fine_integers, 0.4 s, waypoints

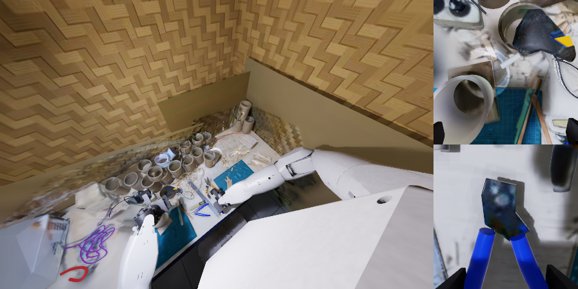R 276 -93 26, 4 -1 -100, 9 -100 2, 56. L 442 213 229, 42 0 -91, 0 -100 0, 89. Base. Head -35 56. Camera 184 14 944, 46 -33 -82, -58 -81 0
27640,-9255,2603,31232,1484,597,5636,44246,21267,22859,-30682,5,-6671,8884,0,0,0,-6144,9691

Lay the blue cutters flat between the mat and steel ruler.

27597,-9014,2617,31224,1436,731,4931,44251,21266,22871,-30687,9,-6689,8884,-4,-9,-2,-6144,9708
